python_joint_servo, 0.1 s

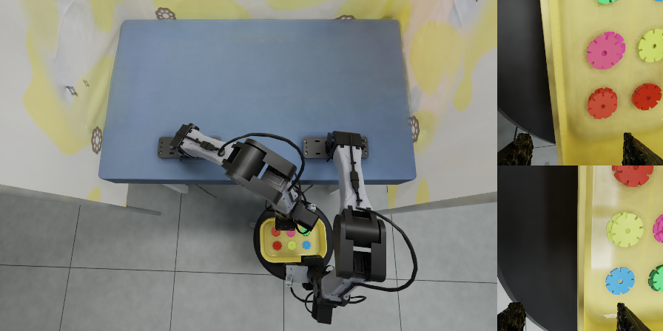R joints 174 153 90 -35 10 82, -376 -158 -191, 17 17 -97, 98 3 18, 56. L joints -121 144 68 -8 8 -32, -217 -83 -184, -19 -2 -98, -98 0 19, 55. Camera -252 3 852, 22 4 -97, 1 -100 -4
right.servo_j([3.031, 2.679, 1.570, -0.611, 0.181, 1.425])
right.gripper.move(0.056)
left.servo_j([-2.104, 2.511, 1.193, -0.138, 0.146, -0.552])
left.gripper.move(0.055)

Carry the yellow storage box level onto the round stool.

right.servo_j([3.018, 2.564, 1.575, -0.744, 0.211, 1.425])
right.gripper.move(0.057)
left.servo_j([-2.100, 2.376, 1.164, -0.237, 0.128, -0.557])
left.gripper.move(0.056)
